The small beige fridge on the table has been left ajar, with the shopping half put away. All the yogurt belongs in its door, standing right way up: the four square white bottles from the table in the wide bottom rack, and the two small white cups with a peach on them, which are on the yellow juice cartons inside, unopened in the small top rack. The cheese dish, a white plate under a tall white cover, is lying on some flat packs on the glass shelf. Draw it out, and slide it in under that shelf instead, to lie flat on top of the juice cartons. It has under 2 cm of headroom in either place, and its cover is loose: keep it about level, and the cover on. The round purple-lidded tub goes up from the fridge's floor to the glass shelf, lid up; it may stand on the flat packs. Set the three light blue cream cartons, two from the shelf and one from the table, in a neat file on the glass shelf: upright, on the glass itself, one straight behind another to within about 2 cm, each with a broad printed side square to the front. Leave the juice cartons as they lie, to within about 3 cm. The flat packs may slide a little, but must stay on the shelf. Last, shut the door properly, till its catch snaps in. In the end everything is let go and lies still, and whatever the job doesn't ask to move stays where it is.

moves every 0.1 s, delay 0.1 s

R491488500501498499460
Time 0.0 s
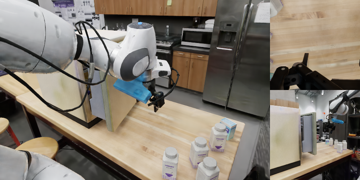C526 R510597405506596528425486564088e435517292

R483477499502496498460
R469459499503493496460
R457444497504491495460
R450434496504490495460
R447430496505490495460
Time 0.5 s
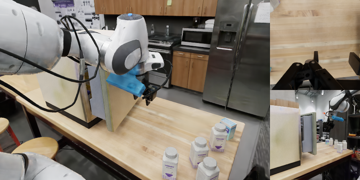C526 R503588406508595532421487559053e432520286

R446431497505490495460
R446434500505491495461
R446437503504491495470
R446438507504491496480
R445440511503491496489
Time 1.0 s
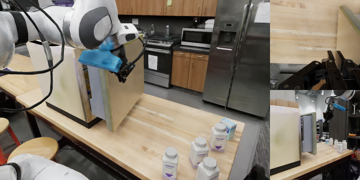C526 R485564406512591539412491548007e426527274

R445440515503492496500
R444443520503492496500
R444444523503492496500
R444448529503493496500
R444451535502493497500
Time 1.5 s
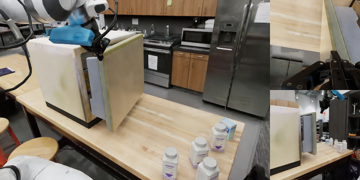C526 R466544412516587547407497537000e426528272

R456463532501495498500
R469475526499497500500
R481484519
R487489513498499502500
R489490510
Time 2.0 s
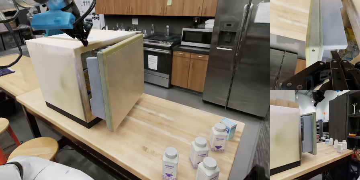C526 R453533421517584551405500532000e426525277

R489490508498499501500
R488490507
R488490506
R491492505
R493494503
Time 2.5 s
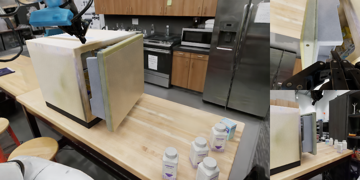C526 R450531423517584551405500531000e427523280

R495495502
R496496501
R496496501
R496496500
R496496501
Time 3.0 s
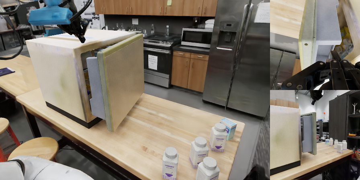C526 R450531424517585551405500531000e427523281

R498497501
R499498501
hold
hold
hold
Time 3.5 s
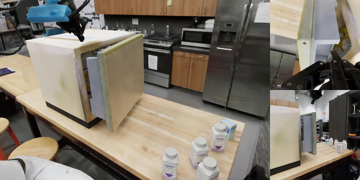C526 R449530424516585550405500531000e428522282

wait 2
R506506512
R513511524500502500500
R519516536499503500500
R524518545499504500500
R525516547499504499500
R525517547500503498500
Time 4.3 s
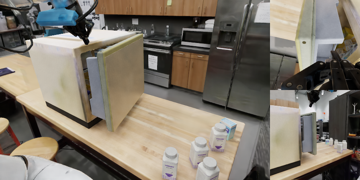C526 R452535432515587547406498533000e429519288

R524517546500503498500
R520513536501502497500
R520515535501501497500
R520517535502501497500
R527516529503501497500
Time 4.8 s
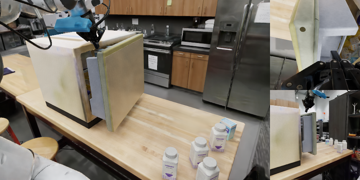C526 R459542445515588545407498535000e432515300

R535515523503501496500
R541509512504501496500
R546504503505500495500
R548500496505499495500
R550500491505498494500
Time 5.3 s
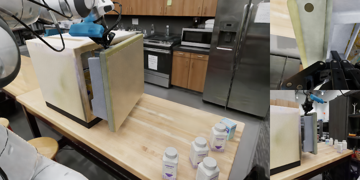C526 R469547451517587547408497538000e435514306

R552501490506498494500
R552502489506498494500
R553503490507499494500
R553502490507499494500
R545502492506498495500
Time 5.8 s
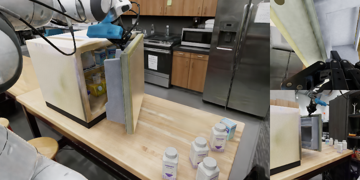C526 R488546450520584551408498539000e437514305

R545503495506498495500
R545502498506498496500
R546503501507498496500
R549503505507498496500
R551504508507498496500
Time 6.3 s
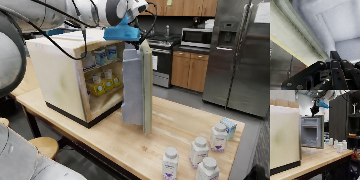C526 R504546449523580555408499540000e440513306

R549504509506498496500
R550502513506498496500
R550500516506498496500
R549497519506498496500
R550497522507498495500
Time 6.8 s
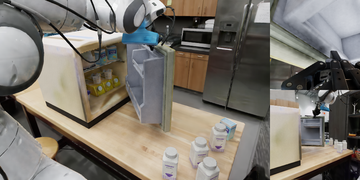C526 R521547451525576560409499541000e445513311

R551496525507498495500
R549496526507498495500
R549496529507499495500
R548495531507499495500
R546495532507499494500
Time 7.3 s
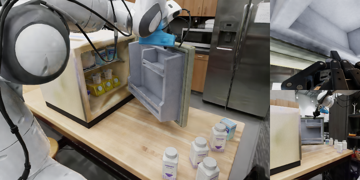C526 R537547458527571564409498541000e451513321

R546495535507499494500
R545495537507499494500
R544494537506499494500
R543494539506499494500
R543493541507499493500
